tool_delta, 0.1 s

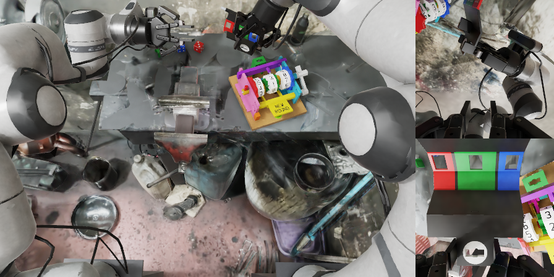R 114 700 594, -38 91 -16, 92 35 -15, 49. L -48 632 586, 95 -19 -23, 1 -74 67, 30. Camera 922, 1 92 39, 100 -1 0

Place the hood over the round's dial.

R461490489523488505460 L500500500500500500499
